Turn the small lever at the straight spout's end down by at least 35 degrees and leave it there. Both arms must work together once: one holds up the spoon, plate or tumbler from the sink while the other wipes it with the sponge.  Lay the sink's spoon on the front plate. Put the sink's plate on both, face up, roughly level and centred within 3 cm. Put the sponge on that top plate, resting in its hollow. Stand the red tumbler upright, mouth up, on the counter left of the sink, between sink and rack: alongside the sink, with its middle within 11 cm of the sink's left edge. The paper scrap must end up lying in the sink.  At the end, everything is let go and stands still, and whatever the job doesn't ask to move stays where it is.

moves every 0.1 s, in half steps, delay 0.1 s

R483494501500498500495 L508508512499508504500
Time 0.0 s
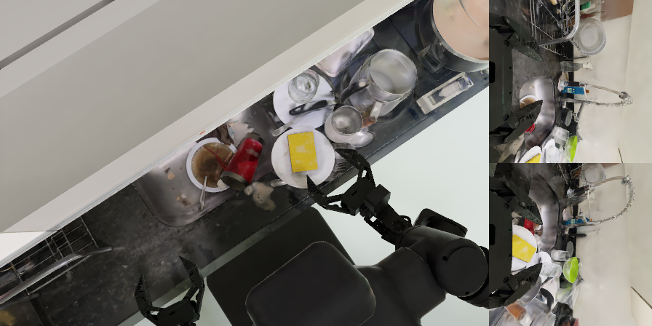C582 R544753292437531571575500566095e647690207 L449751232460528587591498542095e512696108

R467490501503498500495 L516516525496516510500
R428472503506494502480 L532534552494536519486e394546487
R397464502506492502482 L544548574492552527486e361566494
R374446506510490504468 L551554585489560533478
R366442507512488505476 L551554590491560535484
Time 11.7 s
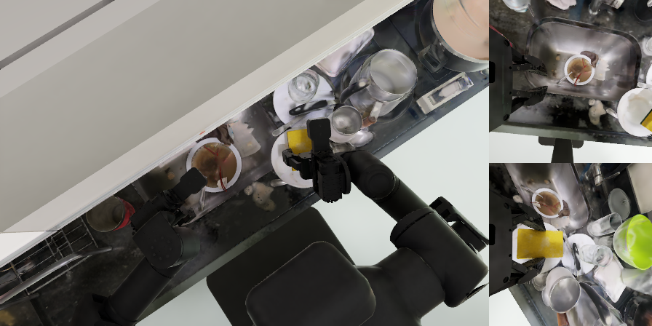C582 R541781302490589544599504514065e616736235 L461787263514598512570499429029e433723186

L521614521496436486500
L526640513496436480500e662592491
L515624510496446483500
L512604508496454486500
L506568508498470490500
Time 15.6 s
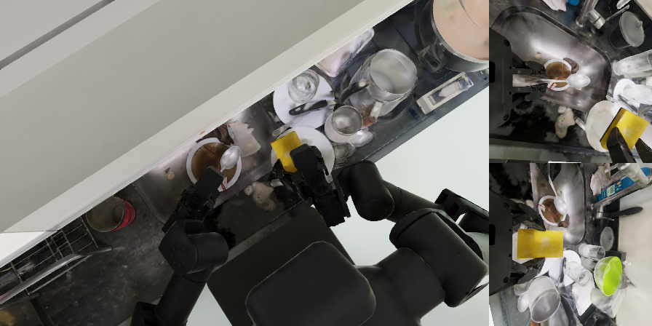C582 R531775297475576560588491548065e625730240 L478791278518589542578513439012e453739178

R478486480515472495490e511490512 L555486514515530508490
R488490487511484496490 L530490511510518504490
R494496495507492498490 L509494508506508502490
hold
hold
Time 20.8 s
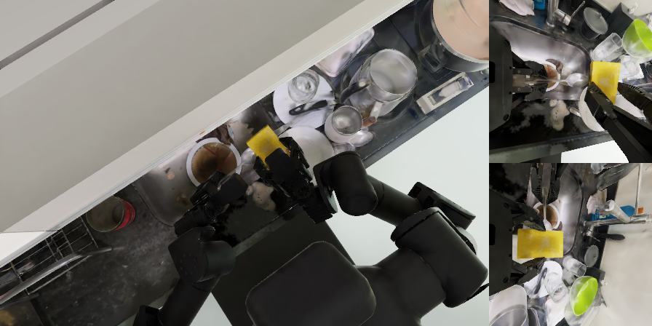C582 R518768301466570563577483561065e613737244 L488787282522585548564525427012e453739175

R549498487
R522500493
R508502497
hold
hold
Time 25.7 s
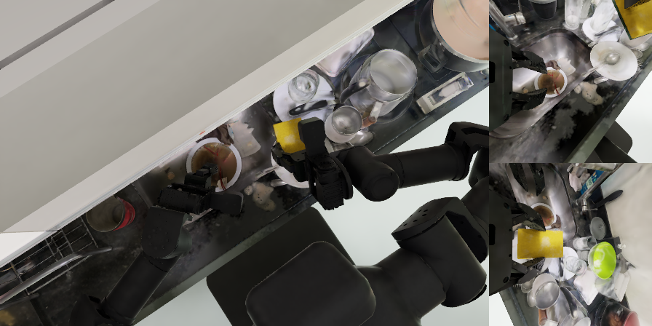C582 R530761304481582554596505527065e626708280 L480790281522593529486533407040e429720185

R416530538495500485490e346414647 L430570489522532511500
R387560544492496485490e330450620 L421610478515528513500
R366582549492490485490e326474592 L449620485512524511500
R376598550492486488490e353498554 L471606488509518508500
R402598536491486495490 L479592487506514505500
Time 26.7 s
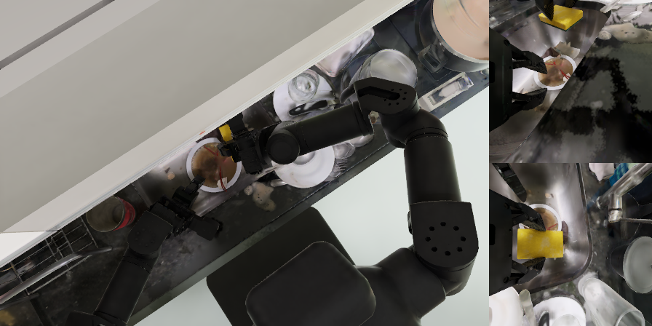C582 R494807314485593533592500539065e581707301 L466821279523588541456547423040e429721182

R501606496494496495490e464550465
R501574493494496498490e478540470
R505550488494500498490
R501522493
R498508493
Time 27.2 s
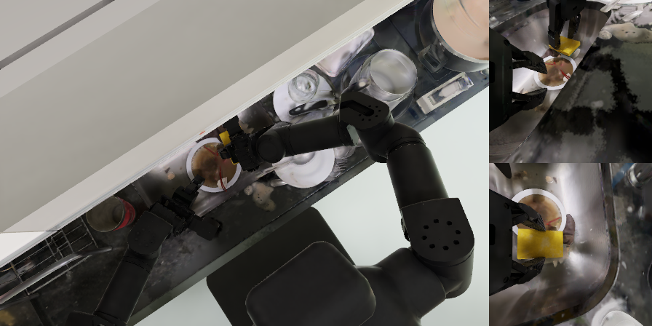C582 R494826314487595528591500542065e573715296 L466821279523588541456547423040e429721182

R500502494
R500502494
R500502494
R500502494
R501502496
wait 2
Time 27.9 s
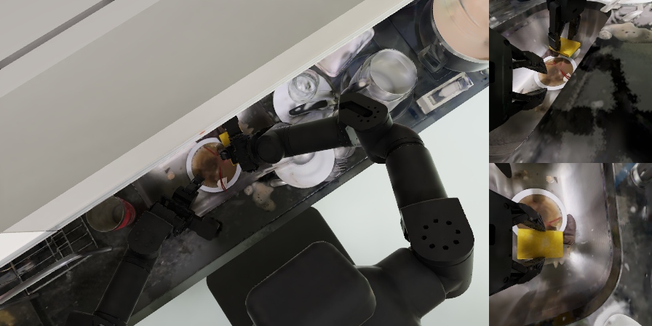C582 R494827313487595528591500542065e572716295 L466821279523588541456547424040e429721182

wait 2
R500514500
R500530500
R503536500
R501534499
R500528500
R500526500
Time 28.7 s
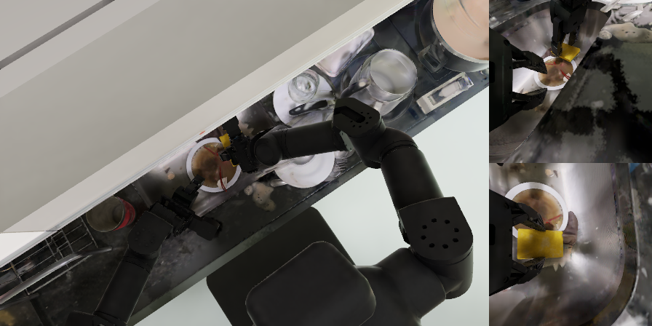C582 R494834313487595528591500542065e570718293 L466821279523588541456547424040e429721182

R500524500
R504524498
R503514497
R504508496
R504506496
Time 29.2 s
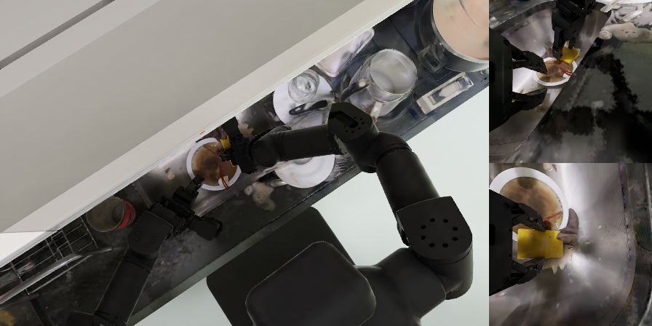C582 R493838314487595528591500542065e567720291 L466821279523588541456547424040e429721182

R504506496
R504506496
R504506496
R505504497
R507504495
R507504495
R505504497
R505504497
R504504496
R505504497
R505504497 L505516507
R505504497 L508534512
R504504496 L512544513
R504504496 L512546513
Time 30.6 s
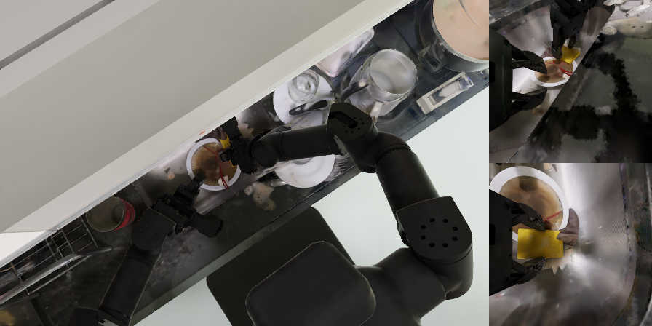C582 R493838314487595528591500542065e567720291 L466825282523588541456547424040e431722184

R504504498 L511538512
R504504498 L508530509
R504504498 L502516504500500500460
R503502497 L500504500500500500460
R505484497 L499500499500500500470
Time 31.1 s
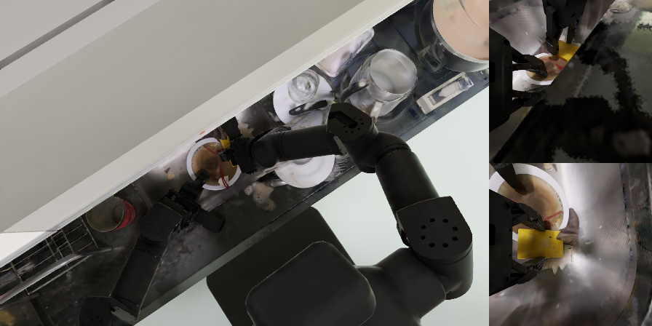C582 R493838314487595528591500542065e568719291 L469832284524588541456548424024e435725189

R505466497 L498500496499500501483
R503432505 L500482500499500501483
R501404517 L499466501497500500483
R503396521 L498446506497500500485
R507400519 L498434509497500503487
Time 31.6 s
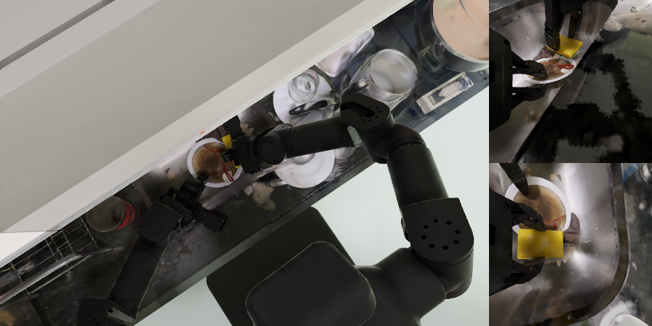C582 R496825312489596527590499543065e574715296 L470827285524588541456547424013e434724189

R504426517e539480513 L501422511491500508489
R498448517e527492505 L501420511482500511492
R498474509 L501414514477500514494e499488534
R498488506 L501414514473500519500e509490550
R496492507 L505430518481500513500
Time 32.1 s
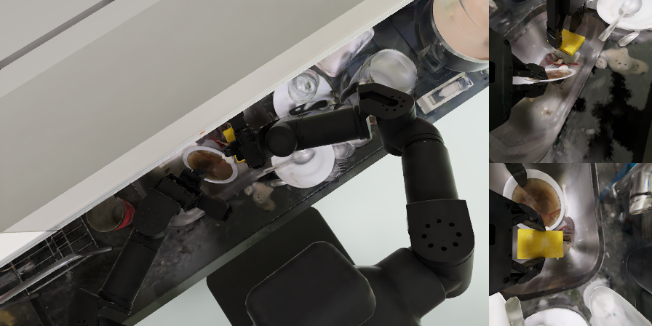C582 R498813313488595527590499543065e582711299 L469808285515596524452528417003e431720192

R495492509 L506444521488500508500
R495492509 L498472509493500505500
R498494506 L501488508
R498494506 L500496503
R498496506
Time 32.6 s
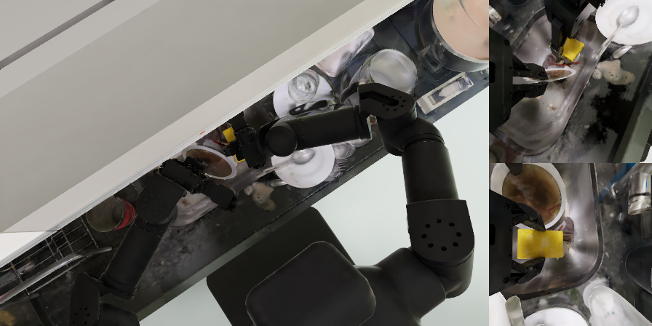C582 R498813314488595527591500542065e582711299 L470800288510598516451519415003e432719199

R497498503
hold
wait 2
R502482504501498501490 L494488489
R502466507503496503490 L486478477
R504424520510490506490 L484474475508496497498
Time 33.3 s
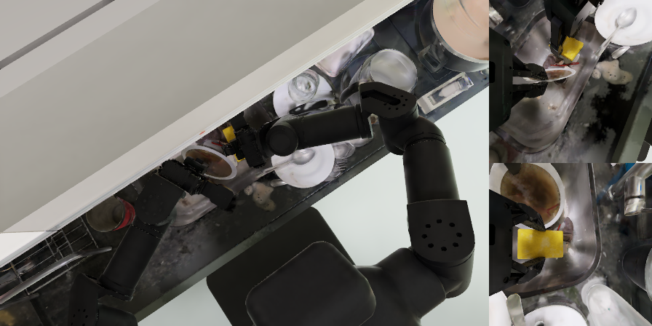C582 R498810314487595528590500543065e584709299 L469798286510598517451519415003e431718196

R506392527516486509490 L490474478517494493498
R518374532522488511490 L500472482533492484498
R530370529523494513490e584462502 L508470488548488476498
R557380521523506513490e596470488 L517468481552486474498
R577394512523516513490 L534466477554486473498
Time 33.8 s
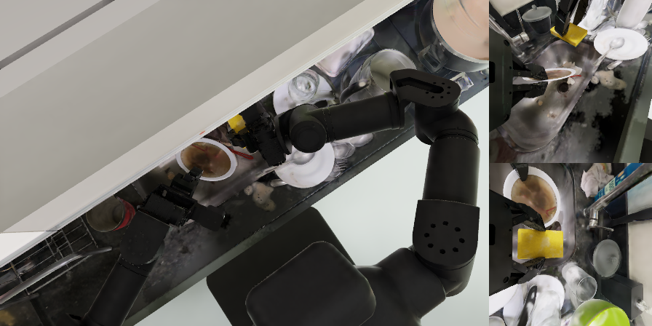C582 R502781321476587543587499549065e599700302 L469789285520586547462551422003e425716177

R584420499519518509490 L572464473547492474498
R578434497516518509490 L599466470540496479498
R555458495510512506490 L627466477533502481498e543538455
R537478495506508502490 L637474474525506484498e552552471
R515492498 L638482486518506489498
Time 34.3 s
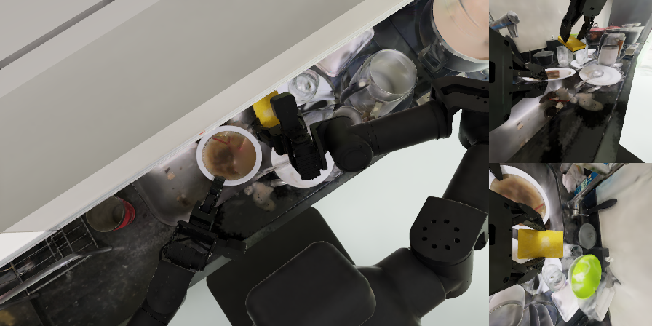C582 R518763323476577560593500536065e616694297 L489778281530556577478583448003e430720158

R504500496 L634494490512504492498
R501502496 L633508497505506494498
L629520499500506497498
L614522504500504500498
L606522503497504500498
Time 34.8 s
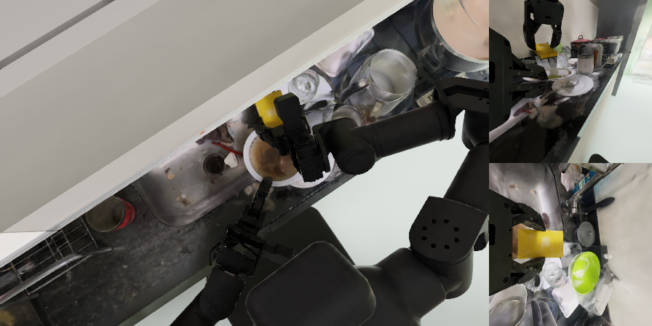C582 R519762323477576561594500535065e617693297 L520778281535549580478587456003e446734161

L578520502
L555512501500504500498e544522507
L534516501e533514499
L526518501
L517520502
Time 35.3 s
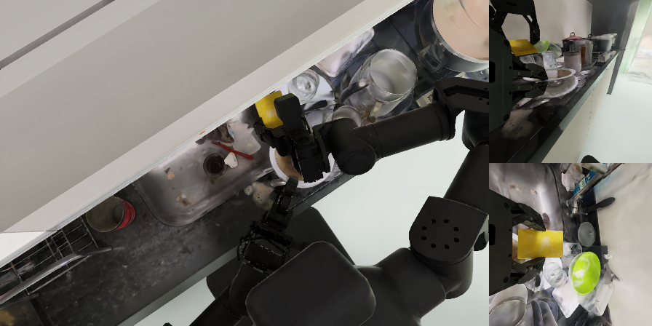C582 R519762322477576561594500535065e617694297 L536783282537550579476587456003e458741165

L516522500
L513524501
L513520501
L510512498500500500520
Re499490504 L508504497500500500520
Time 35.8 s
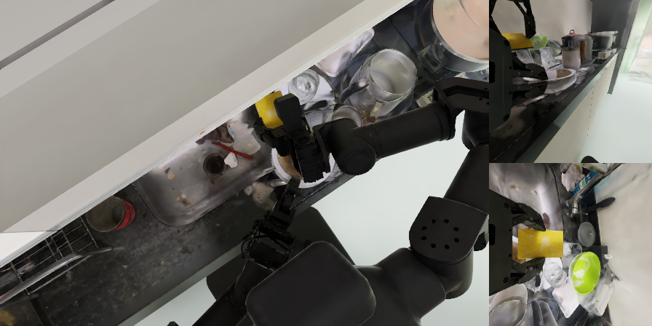C582 R520763322477576561594500535065e617693297 L538788283536550579476587456004e461742166

Re499490504 L507500498500502500516
R499496504 L505500497500502500506
L504502498
L503502497
L503502497
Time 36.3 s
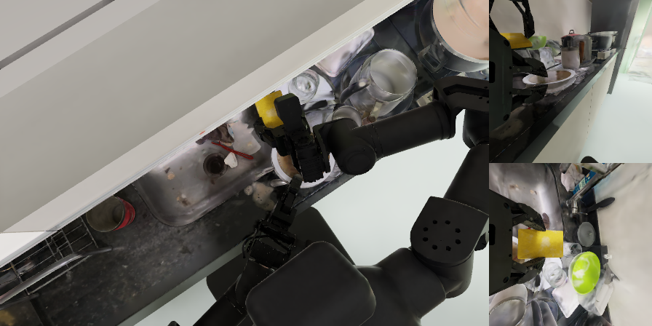C582 R520762322477576561594500535065e617693297 L538788283536550579476587456021e461742166

hold
L500502497492500503500
L498504496485500505500
L500498500482500508500
L499502499478500510500
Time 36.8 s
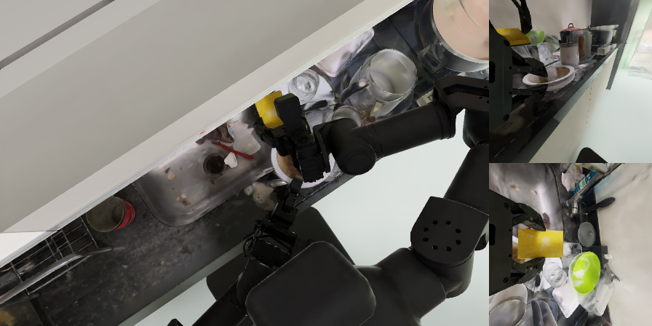C582 R520762322477576561593500536065e617692297 L538790281535557574473582449021e461742168

L497500500478500510500
L496502499477498511500
L491500492482498508500
L489498482488500505500
R511510488496500499490 L475496468495498503500
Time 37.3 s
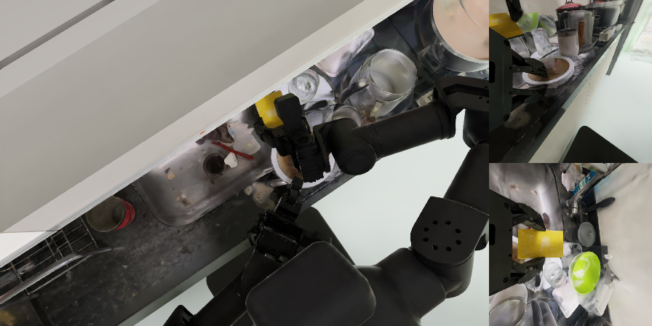C582 R520762322477576561593500535065e618692297 L538791279529573562467568435021e463743173

R521518476494500498490 L465492458
R540534455490498496490 L442484454497492500500
R554548441487498494490 L423470464496486499500
R565554435484500491490 L397456468497478500506e463474436
R562554432484500494490 L383452463497476500506e459466429
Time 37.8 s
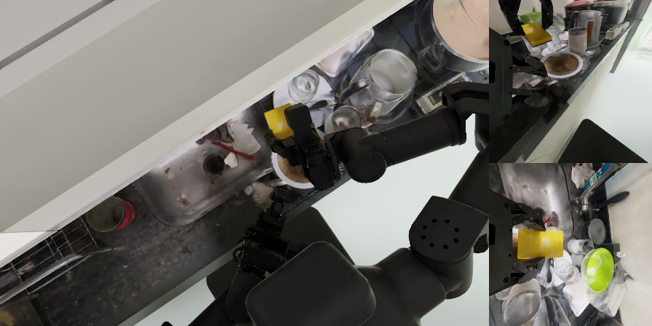C582 R528770314479581554593500536065e622691294 L523785270524575562472566431022e455739164

R560550435484500494490 L394458463496478499507
R558550437485500492490 L406464468496480499500
R543536455490500494490 L438474480497488500500
R529526467493500496490 L461484487497492500500
R512510484 L483494493
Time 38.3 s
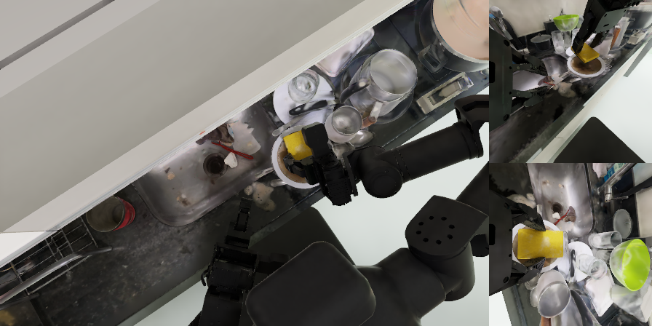C582 R540780300483588545593500536065e629690290 L501776263514576563483565426029e446732152

R505504491 L493500496
hold
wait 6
R503514500490500496490
R506528500483500493490
R504528511485500492490
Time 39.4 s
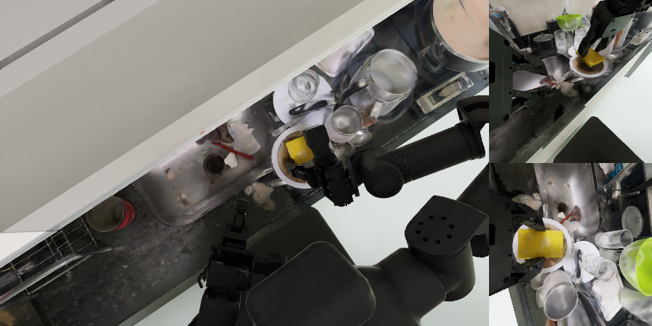C582 R542784298485591539593500536065e629690289 L500776262513577563484564425029e446731151

R499528507487500497490
R498524506494500498490
R499522504
R497514500500500500524
R501506499500500500524
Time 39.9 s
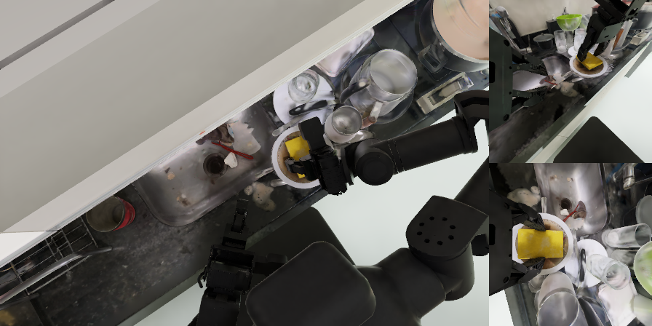C582 R543790299488594533593500536067e627691291 L500776262513577563484564425029e446731151

R500502500500500500519
R501502499499500499508
hold
hold
hold
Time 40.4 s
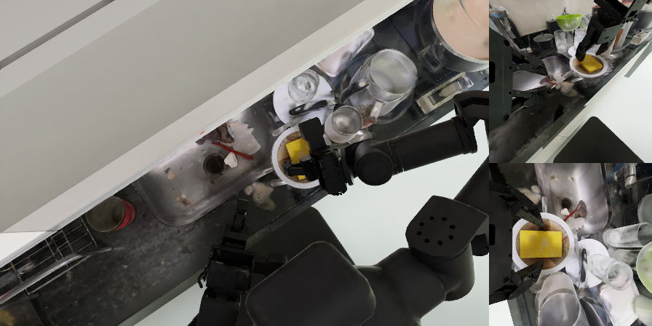C582 R543790299488594532593500536088e627691291 L500776262513577563484564425029e446731151

hold
R501486496503500503500
R502470491506500502500
R510442482520502507500
R512420481533502514500
R518426468532502512500
R517434475532504512500
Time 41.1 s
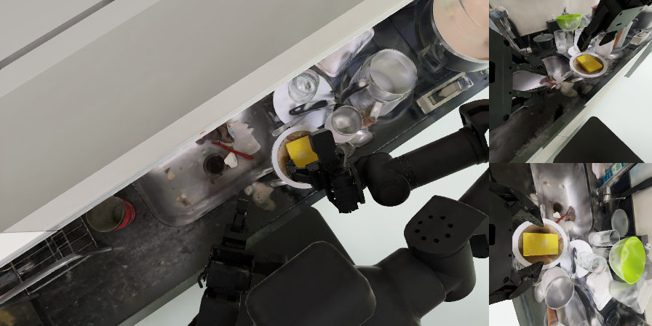C582 R543776298482584551594499535088e631689288 L500776262513577563484564425029e446731151

R513460477520504510500
R510480480510502504500
R506492490
R499498492
R501500496
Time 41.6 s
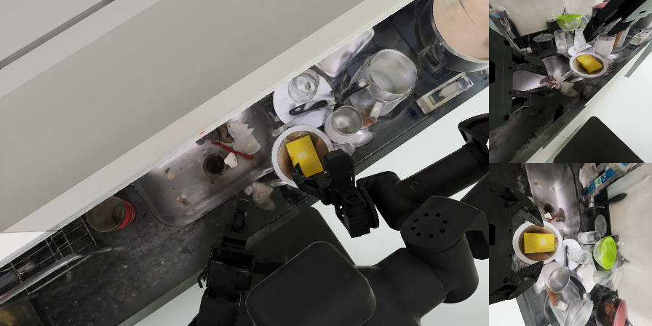C582 R545767295479574564595499533088e633691285 L500776262513577563484564425029e446731151

hold
hold
hold
hold
hold
